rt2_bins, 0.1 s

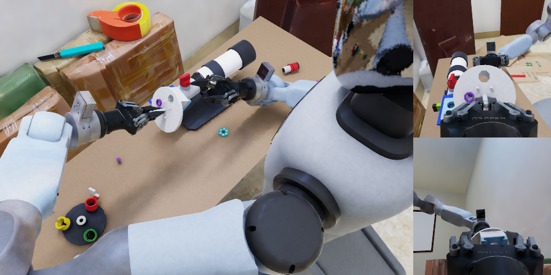R 392 -33 717, 26 84 48, 96 -26 -7, 65. L 429 76 698, -14 -87 -47, -98 19 -5, 10. Camera -15 357 1415, 36 -37 -86, -72 -70 0

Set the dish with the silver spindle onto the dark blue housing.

0 128 129 128 127 133 127 94 130 131 126 133 127 129 255
